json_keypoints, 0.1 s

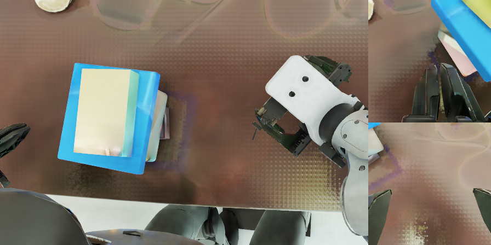R 248 -152 164, 48 61 -63, 78 -63 -2, 82. L 177 264 140, 63 -47 -63, -57 -82 4, 4. Camera 149 -198 721, 8 30 -95, 7 -95 -30
{"right": {"points": [190.3, -225.4, 240.1, 208.1, -120.4, 165.0, 287.2, -184.4, 163.2]}, "left": {"points": [101.7, 320.1, 215.1, 169.8, 254.3, 140.4, 183.6, 274.1, 139.4]}}

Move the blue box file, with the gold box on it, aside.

{"right": {"points": [193.5, -211.0, 237.7, 205.6, -105.8, 161.7, 288.1, -165.5, 160.4]}, "left": {"points": [107.0, 320.1, 215.8, 172.9, 252.0, 141.2, 187.2, 271.1, 140.2]}}
